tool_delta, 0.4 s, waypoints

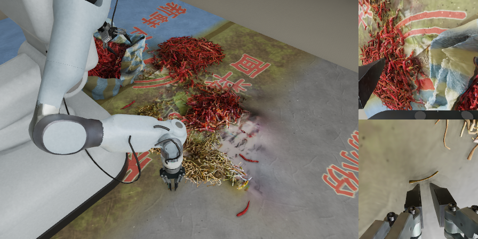R -24 978 575, 1 100 -8, 100 0 8, 14. L -277 788 1256, 58 81 -1, -81 58 -13, 101. Camera 990, 0 72 70, 100 0 0

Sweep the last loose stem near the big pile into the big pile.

R528499499500503502501 L500500500500500500501
